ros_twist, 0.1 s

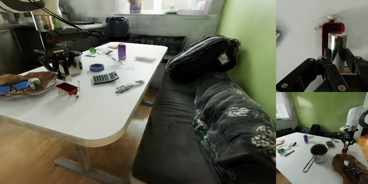R 458 57 97, 0 -1 -100, -98 -17 0, 32. Camera 266 -514 324, 66 56 -50, 65 -76 3

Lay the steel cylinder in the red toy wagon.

twist: {linear: {x: 0.022, y: 0.003, z: -0.073}, angular: {x: 0.02, y: -0.12, z: 0.05}}
gripper: {position: 0.000}
